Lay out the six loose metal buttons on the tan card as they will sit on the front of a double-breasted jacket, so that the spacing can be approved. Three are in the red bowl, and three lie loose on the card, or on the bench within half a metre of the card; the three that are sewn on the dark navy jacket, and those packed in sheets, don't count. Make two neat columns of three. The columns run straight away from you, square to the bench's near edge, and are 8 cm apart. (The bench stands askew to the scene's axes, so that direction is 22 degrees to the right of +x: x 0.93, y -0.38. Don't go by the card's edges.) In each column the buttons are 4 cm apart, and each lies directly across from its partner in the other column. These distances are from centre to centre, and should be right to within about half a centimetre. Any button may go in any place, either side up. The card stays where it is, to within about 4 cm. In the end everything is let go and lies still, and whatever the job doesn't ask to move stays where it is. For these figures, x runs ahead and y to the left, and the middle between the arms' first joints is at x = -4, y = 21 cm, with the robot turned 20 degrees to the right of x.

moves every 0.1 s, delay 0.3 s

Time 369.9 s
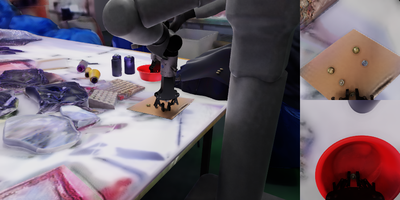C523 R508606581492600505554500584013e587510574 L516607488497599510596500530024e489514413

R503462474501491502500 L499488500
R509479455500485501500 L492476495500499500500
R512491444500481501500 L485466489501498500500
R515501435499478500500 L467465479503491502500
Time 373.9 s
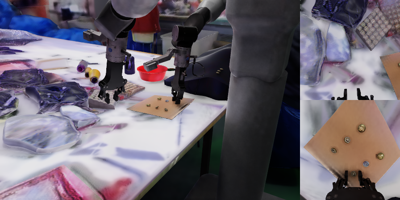C523 R527604502491600497470500596026e576513566 L470583455484597518574500567026e500493371

R498473501e492471504
R497483503
R500493500
hold
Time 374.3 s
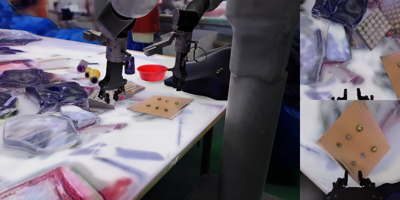C523 R527588502490599497470500596026e575505568 L470583455484597518574500567026e500493371

hold
hold
R496505502
R492510505
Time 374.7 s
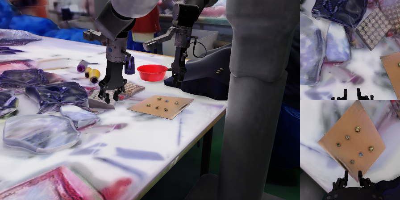C523 R527586502490599497470500595026e574502569 L470583455484597518574500567026e500493371

R486524509
R481536512e496515492
R486539510e496516491
R491537508
R498527503
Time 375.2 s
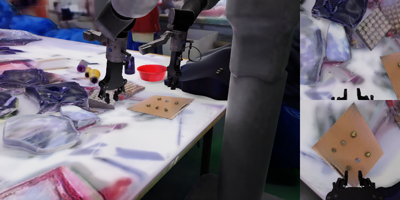C523 R520595505489599496470500595026e574505567 L470583455484597518574500567026e500493371

R503518500
R502511499500500499495
R502507499500500499495
R501505500500500500492
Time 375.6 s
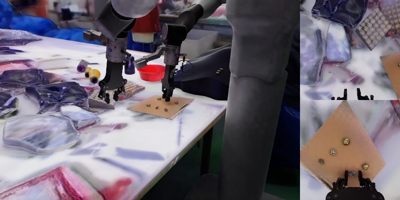C523 R517605507490599497470500595026e573510565 L470583455484597518574500567026e500493371

R501504500500500500495
R501503500500500500490e497495499
R501502500500500500492e496494500
R501501501500500500495
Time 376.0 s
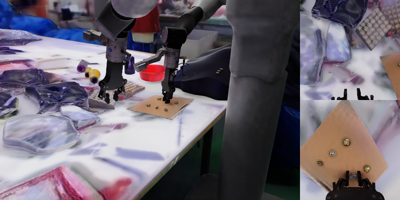C523 R518607507490599497470500596018e572510564 L470583455484597518574500567026e500493371

hold
hold
hold
R500494500500500500505
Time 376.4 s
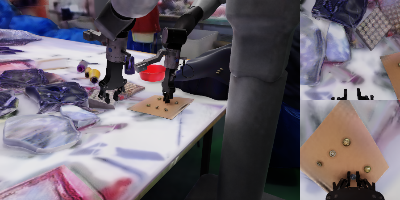C523 R518608507490599497471500596013e572509564 L470583455484597518574500567026e500493371

R501488500
R501492502
R501500504
R501505503
R502507500
R501505500
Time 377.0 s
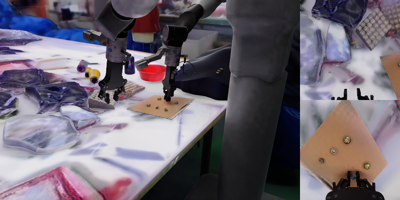C523 R518605508490599497470500596013e572508565 L470583455484597518574500567026e500493371

hold
hold
hold
R499500500500500500514
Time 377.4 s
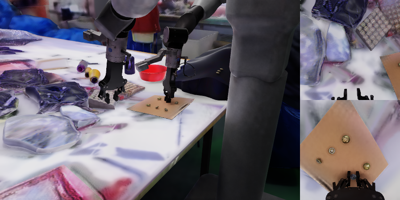C523 R519607508490599497470500596013e573509565 L470583455484597518574500567026e500493371

hold
hold
R500500500500500500492
R500500500500500500491
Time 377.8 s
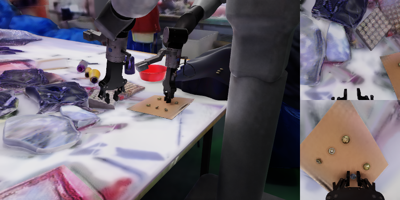C523 R519607508490599497471500596020e573509565 L470583455484597518574500567026e500493371

R500500500500500500494
hold
hold
hold
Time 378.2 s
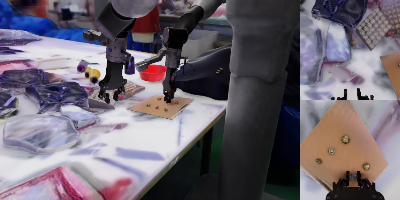C523 R519607508490599497471500596017e573509565 L470583455484597518574500567026e500493371

R500499500500500500509
R500498500500500500509
R500493500500500500506
R500489500
R500476501
R500464501
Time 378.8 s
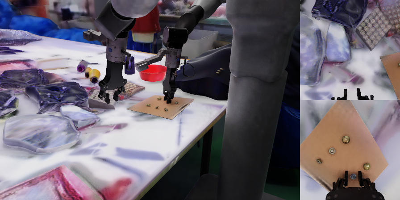C523 R519606508490599497471500596025e573508565 L470583455484597518574500567026e500493371

R503460503
R507462505
R508473505
R506483504
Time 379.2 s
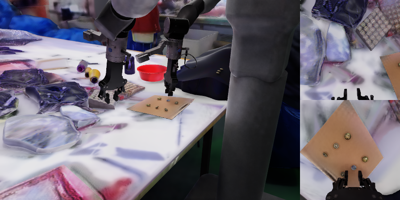C523 R521595508491599497471501596025e574503568 L470583455484597518574500567026e500493371

R504493503
R500497502
R499498500
hold
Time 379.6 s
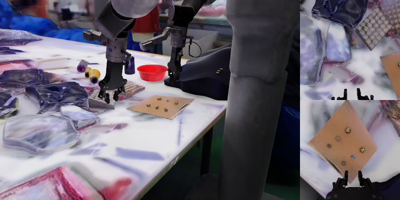C523 R524587509490599497470500595025e576498571 L470583455484597518574500567026e500493371

hold
hold
hold
hold
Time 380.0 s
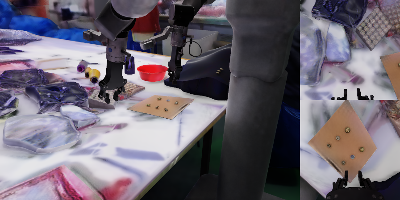C523 R524587509490599497470500596025e576497571 L470583455484597518574500567026e500493371

hold
hold
hold
hold
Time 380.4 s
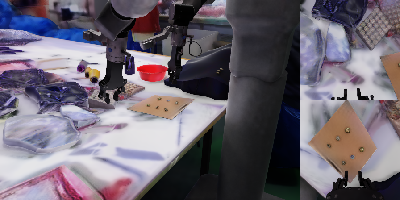C523 R524587509490599497470500596025e576497571 L470583455484597518574500567026e500493371

hold
hold
hold
hold
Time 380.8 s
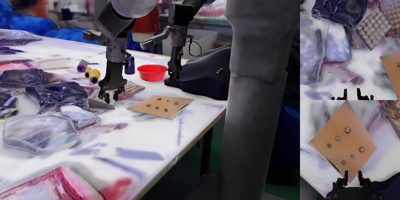C523 R524587509490599497470500596025e576497571 L470583455484597518574500567026e500493371

done
